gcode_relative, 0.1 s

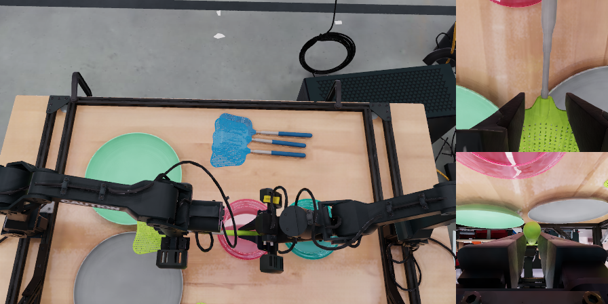R -26 -67 126, 1 82 -58, -100 1 0, 12. L -24 79 130, 0 -4 -100, -100 1 0, 32. Camera -189 -28 1021, 37 0 -93, 2 -100 1

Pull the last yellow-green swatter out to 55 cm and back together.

T1 G91 G1 X0.0 Y0.0 Z0.0 A0.0 B0.0 C0.0 S0.0
T2 G91 G1 X-0.2 Y-4.2 Z-1.0 A-1.0 B0.0 C0.0 S18.9
